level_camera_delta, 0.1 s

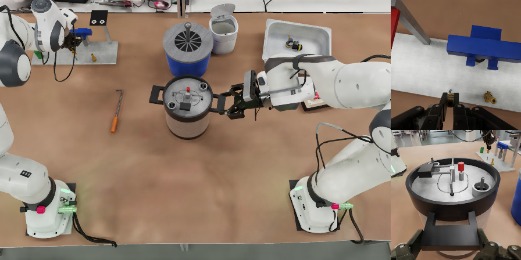R 120 1060 611, -84 53 12, 14 0 99, 77. L -548 1142 948, -6 96 27, 98 1 18, 13. Camera 1250, 2 91 42, 100 -2 0

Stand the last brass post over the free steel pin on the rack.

R500500500500500500460 L493511505500498500488
